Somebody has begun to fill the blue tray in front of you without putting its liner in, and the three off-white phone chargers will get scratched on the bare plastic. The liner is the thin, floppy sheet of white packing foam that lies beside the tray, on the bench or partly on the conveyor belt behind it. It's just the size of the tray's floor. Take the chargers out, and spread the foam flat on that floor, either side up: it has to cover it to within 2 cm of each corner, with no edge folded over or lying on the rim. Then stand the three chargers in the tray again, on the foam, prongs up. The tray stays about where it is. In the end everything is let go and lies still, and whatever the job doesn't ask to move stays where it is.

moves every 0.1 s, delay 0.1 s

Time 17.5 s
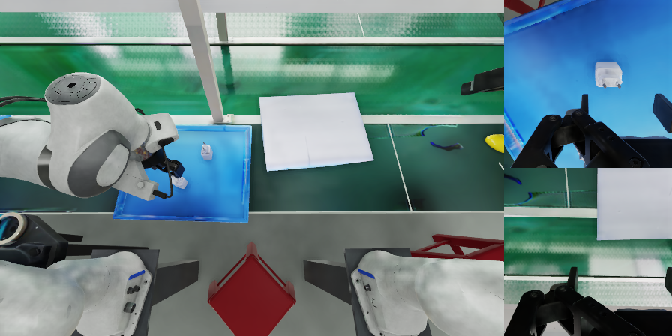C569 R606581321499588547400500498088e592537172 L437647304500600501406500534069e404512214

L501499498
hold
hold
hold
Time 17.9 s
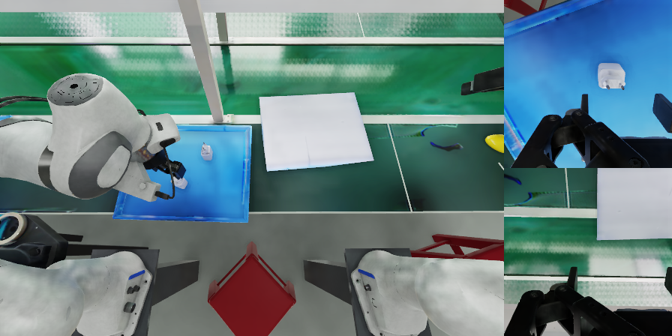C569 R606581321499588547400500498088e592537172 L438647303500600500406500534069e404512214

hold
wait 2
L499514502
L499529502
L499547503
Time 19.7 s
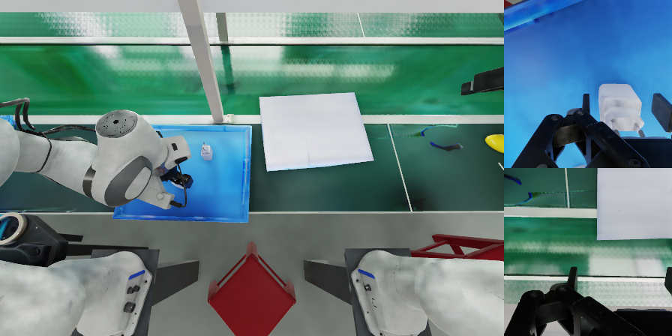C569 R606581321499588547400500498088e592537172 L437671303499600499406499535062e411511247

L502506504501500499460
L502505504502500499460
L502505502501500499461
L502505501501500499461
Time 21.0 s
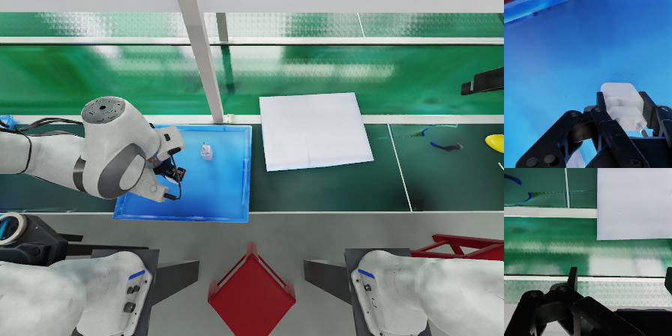C569 R606581321499588547400500498088e592537172 L431660306499600499405500531039e408510235

L419482493501492499490
L416492491500492499490
L417496492500492500490
L419497493500492500490
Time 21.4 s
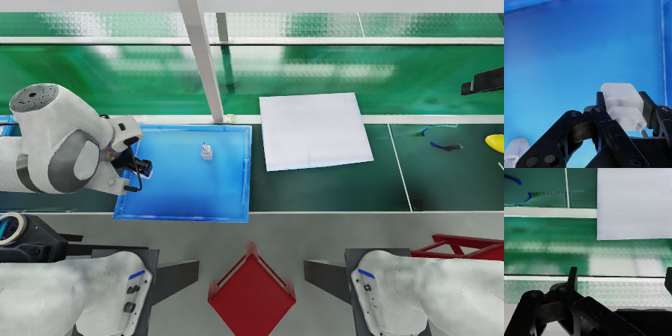C569 R606581321499588547400500498088e592537172 L410657307500600500402500521039e405510224

L421498494500493500490
L422498495500493500490
L426508497500493499490
L430518500500492499490
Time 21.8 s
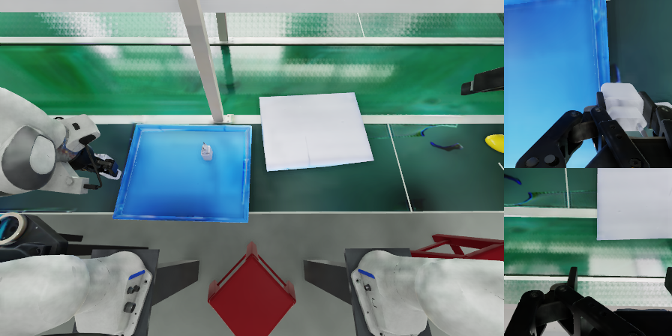C569 R606581321499588547400500498088e592537172 L383656305499600501400499509039e403510226

L449531502499494499490
L467541503498496500490
L483540503
L492535503
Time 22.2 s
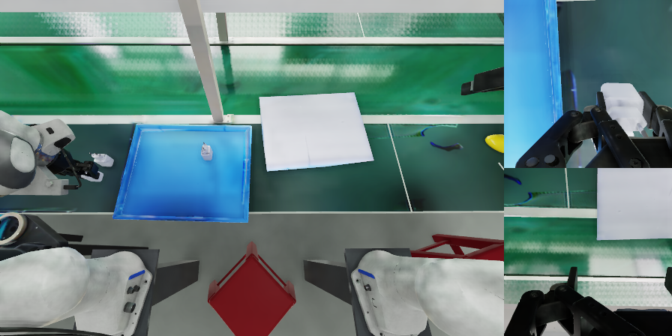C569 R606581321499588547400500498088e592537172 L371663305500600501400500502039e399510235

L495525503
L496517503
L497509503
L498504503
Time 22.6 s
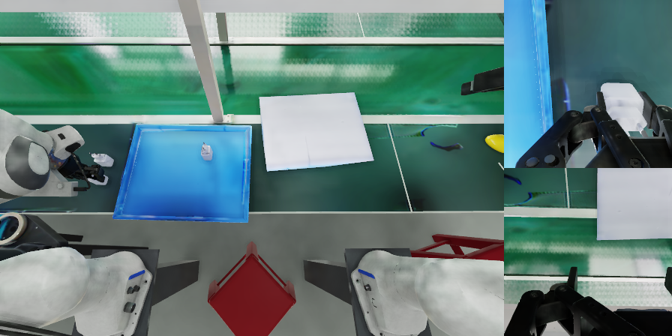C569 R606581321499588547400500498088e592537172 L369671305499600499400499501039e395511247

L499502503
L499500502
L499500502
hold
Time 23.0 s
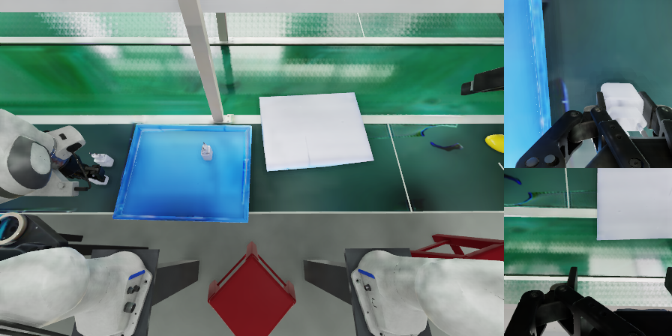C569 R606581321499588547400500498088e592537172 L369671306499600499400499502039e395512248

L500501501501500499530
L501502501501500499530
L501501500500500500530
L501500500500500500522
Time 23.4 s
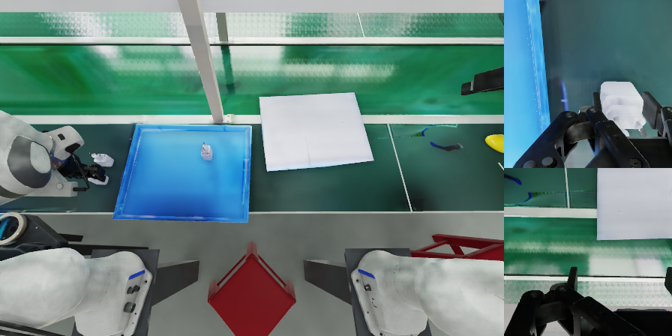C569 R606581321499588547400500498088e592537172 L369671306500600500400500503051e395512248

L501484499500500500514
L501468499500500500505
L504445499
L507426498
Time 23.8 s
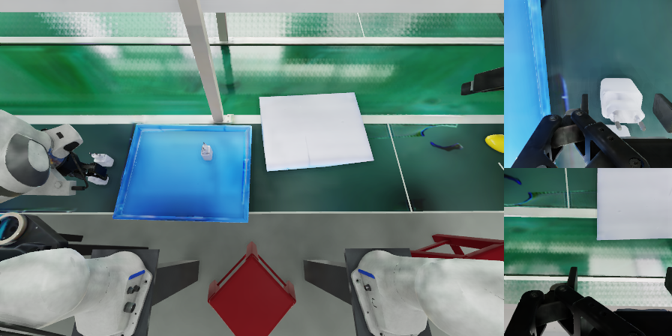C569 R606581321499588547400500498088e592537172 L369668307501600500400501503069e396511245

L527428501
L546438503
L565461506499498502496
L576481508499497502500
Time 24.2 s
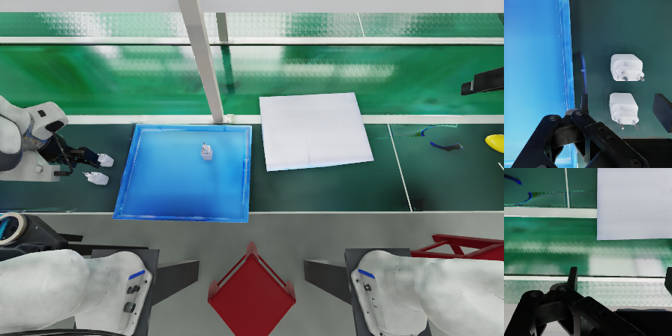C569 R606581321499588547400500498088e592537172 L376650311502600501400502505069e403510225

L579495508498496502500
L578501508497496501500
L576502510497496501500
L574502515498496501500
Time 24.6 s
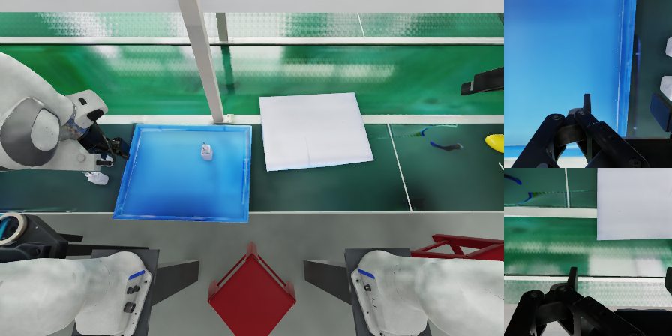C569 R606581321499588547400500498088e592537172 L401647315501600502400501505064e406511221

L575502519498496501500
L575503521498495501500
L576504523498495501500
L577505524498495500500
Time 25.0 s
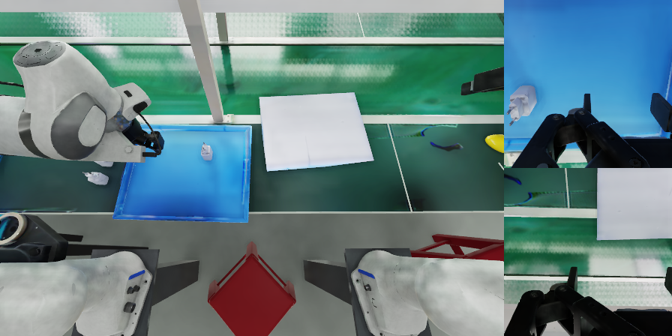C569 R606581321499588547400500498088e592537172 L424646320500600501400500504064e408510227

L576506524498496500500
L575506525499496501500
L564506522499496501500
L554506521499496502500
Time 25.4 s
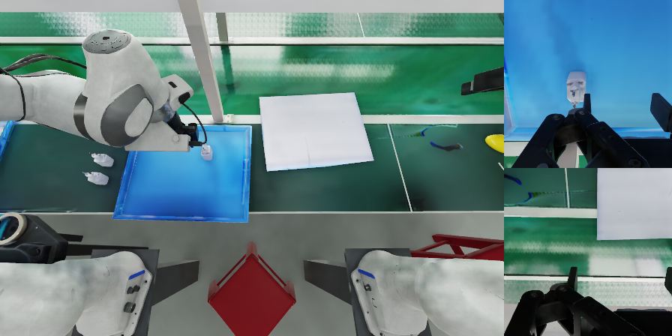C569 R606581321499588547400500498088e592537172 L447647326501600501400501502064e410510238

L532505515499497502500
L515504510499497502500
L502502506499497502500
L497500503500497503500
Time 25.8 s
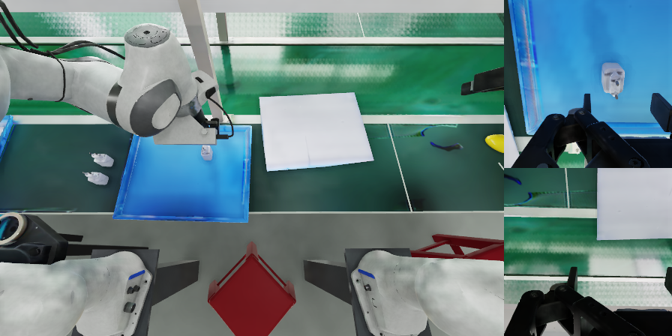C569 R606581321499588547400500498088e592537172 L459648330502600500400502502064e412512247

L495499502500498503500
L494498502501498503500
L495498502500498503500
L495498501
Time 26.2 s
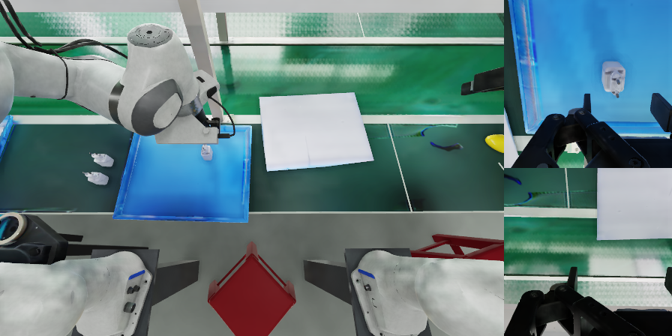C569 R606581321499588547400500498088e592537172 L459648330501600500400501500064e412512248

L497499500
L498499499
hold
hold
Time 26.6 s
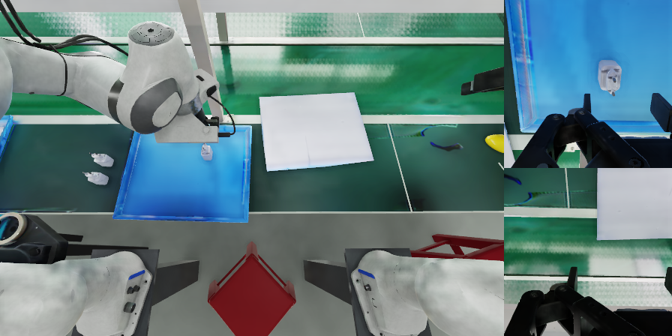C569 R606581321499588547400500498088e592537172 L458648330500600500400500499064e412512248

hold
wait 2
L500514501500502499500
L499528501500503499500
L500545501500504499500
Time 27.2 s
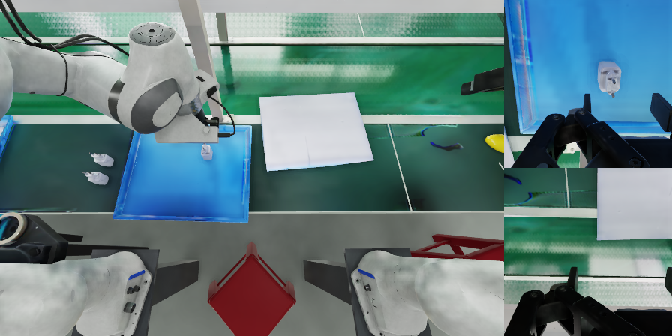C569 R606581321499588547400500498088e592537172 L458649330499600499400499500064e412512250

L501559502501504499500
L502559501501503498500
L503553500500502498500
L503540500
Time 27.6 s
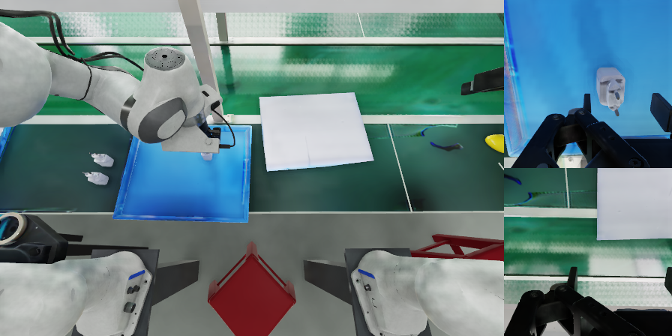C569 R606581321499588547400500498088e592537172 L457662330498600499400498504064e412515260

L504528501
L506518503
L506512503502500498500
L506508503502500498500
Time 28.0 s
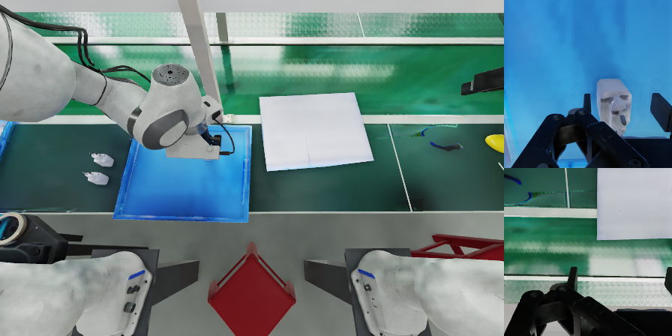C569 R606581321499588547400500498088e592537172 L457670330498600498400498504064e412519269

L505506503
L505505502502500498460
L504505502502500498460
L504505502502500499460
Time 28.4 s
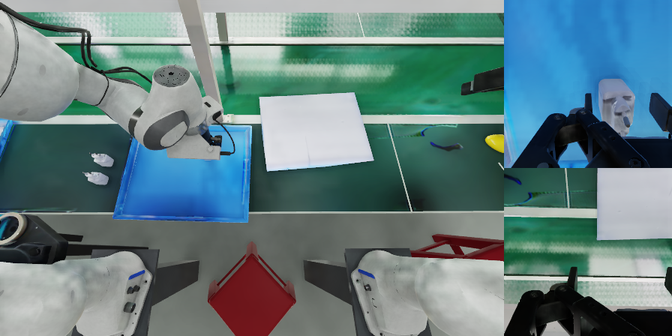C569 R606581321499588547400500498088e592537172 L457671330499600498400499504057e413519270

L504505502502500499460
L503504501502500499460
L502503500501500499466
L501502499500500499470
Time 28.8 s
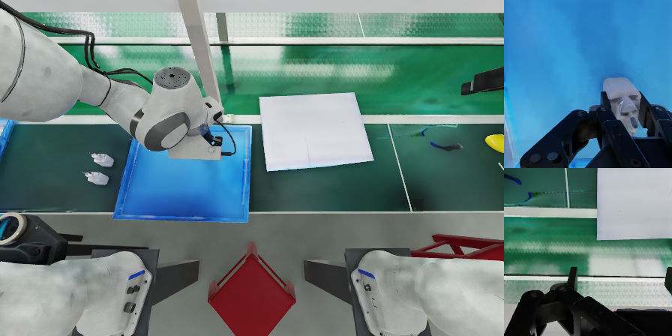C569 R606581321499588547400500498088e592537172 L458672331499600500400499504030e413520270

L500502498500500500470
L500502498500500500470
L500502498
L499487499
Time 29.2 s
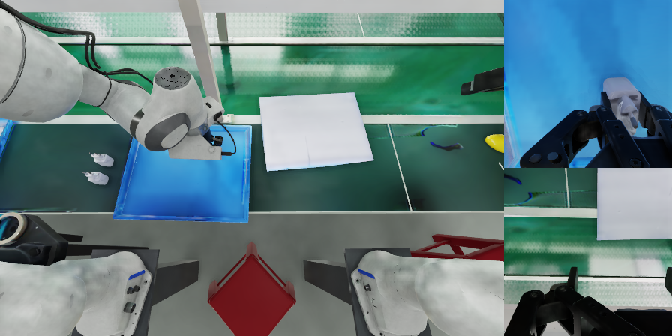C569 R606581321499588547400500498088e592537172 L458672331499600500400499504030e413520270

L499471499
L483457501
L465444502
L441452503
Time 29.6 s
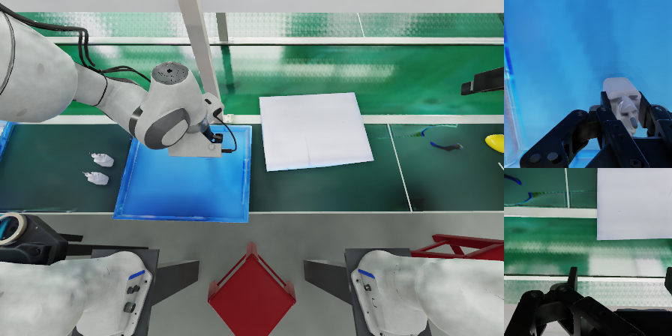C569 R606581321499588547400500498088e592537172 L458667332501600500400501503030e413518267

L424465500
L416480496
L415489493
L417493494
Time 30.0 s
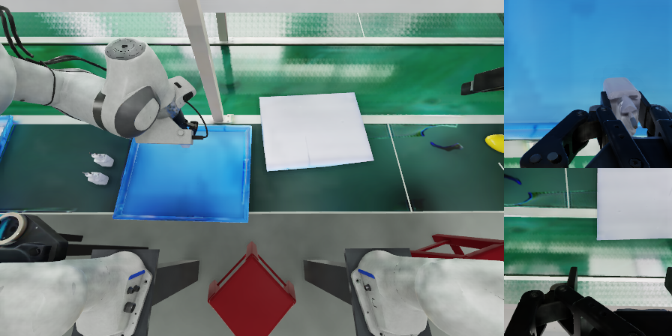C569 R606581321499588547400500498088e592537172 L438658336500600501400500503030e409514256

L420493495
L423493496
L424492497499501499490
L425492498
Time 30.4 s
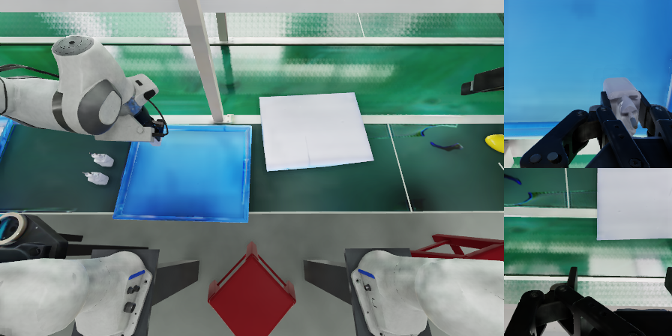C569 R606581321499588547400500498088e592537172 L410659338499600500400499503030e403513254

L425493498
L426493499
L427493501
L433504503499501498490
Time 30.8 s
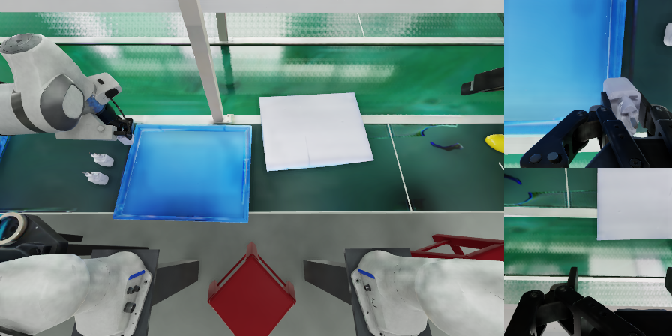C569 R606581321499588547400500498088e592537172 L390658339498600501400498502030e399513255

L438517504
L458530504498501498490
L475538505499502498490
L491535505499502498490
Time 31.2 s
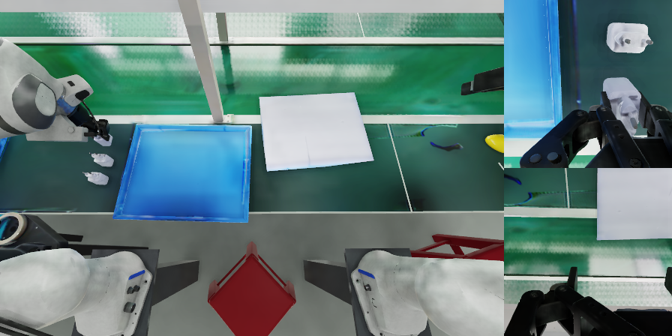C569 R606581321499588547400500498088e592537172 L371662339498600501400498501030e394515259

L498528504499502498490
L499518504
L498510504
L498503503
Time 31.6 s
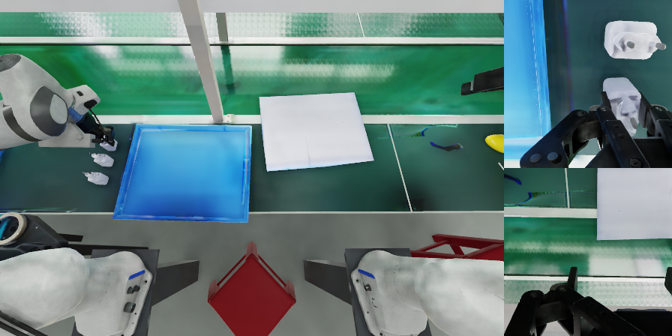C569 R606581321499588547400500498088e592537172 L370671339499600500400499501030e391518267

L498500502
L499498502
L499498502
L499498502
L499498502
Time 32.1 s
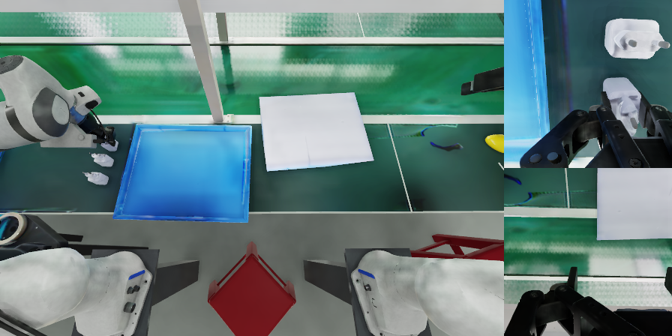C569 R606581321499588547400500498088e592537172 L370672340499600500400499501030e391519268

L499499501
hold
hold
hold
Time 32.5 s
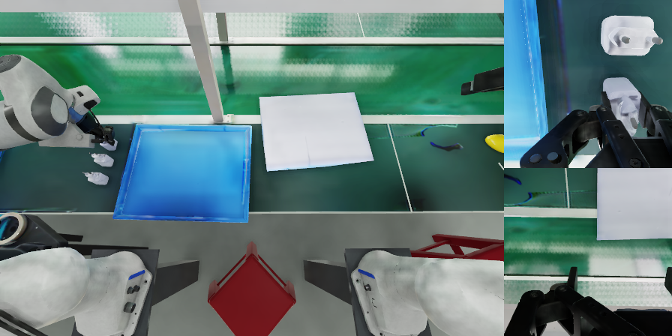C569 R606581321499588547400500498088e592537172 L369672340499600500400499502030e391519268

L502499500
hold
hold
hold
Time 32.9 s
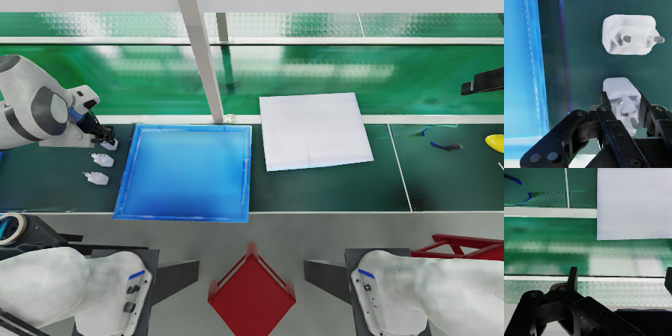C569 R606581321499588547400500498088e592537172 L370672340500600500400500502030e390519268

hold
hold
hold
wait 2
L500500499500500500530
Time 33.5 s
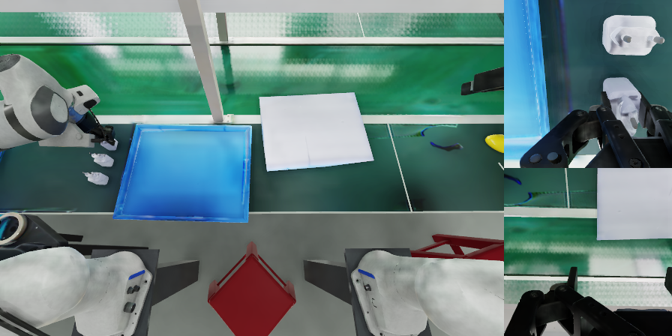C569 R606581321499588547400500498088e592537172 L370672340500600500400500502030e390519268

L500501499500500500530
L500500499500500500530
L500499499500500500523
L500482499500500500514
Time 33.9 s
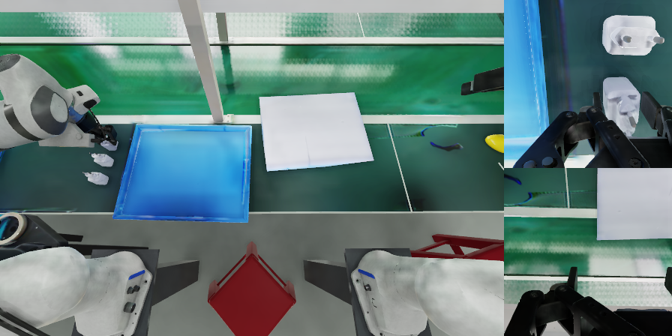C569 R606581321499588547400500498088e592537172 L370672340500600500400500502050e391519268

L500466499500500500505
L505440499
L511420498
L538427493
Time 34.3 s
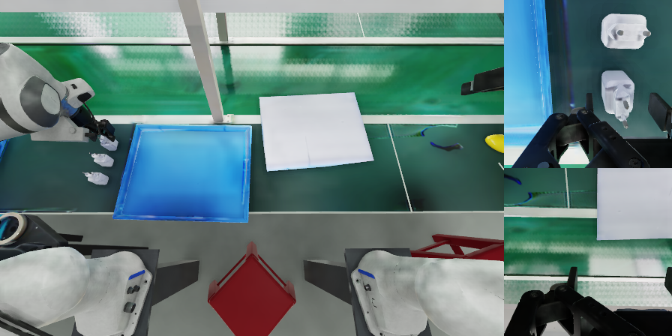C569 R606581321499588547400500498088e592537172 L370664341501600499400501502060e393516263

L564443489
L587470484
L598490481
R500514507496500500460 L599501479500497501500
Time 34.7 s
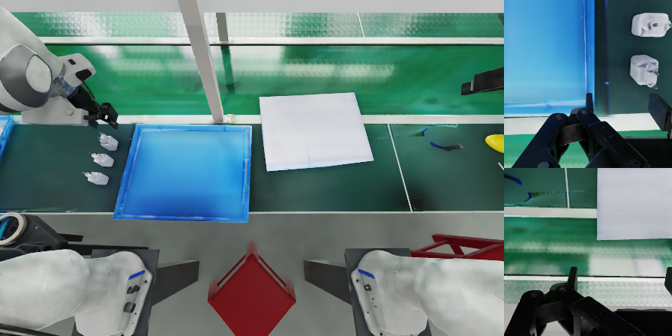C569 R606581321499588547400500498088e593537172 L388647341501600500400501504060e401511248

R499527513493499500460 L595505480500495501500
R499547524489499500460 L592504483501495501480
R499562533487499499466 L591503485502495501480
R498572540486498499476 L591503487503495501483
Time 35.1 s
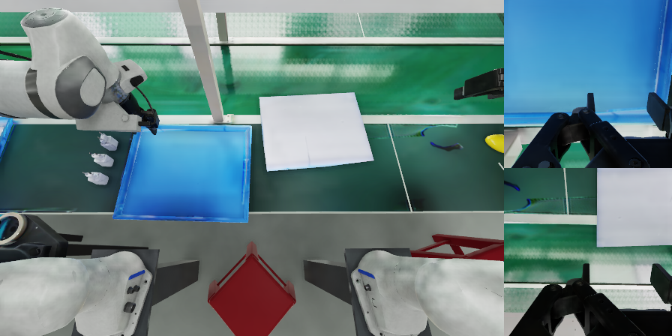C569 R606587323499591542400500498060e593532177 L418647336501600498400501503053e406511244

R498577543486498499485 L592504490503494501492
R498578544486498499495 L594504493503494500500
R499577544485498499500 L595506497502495500500
R499575545485498499500 L596508499502496500500
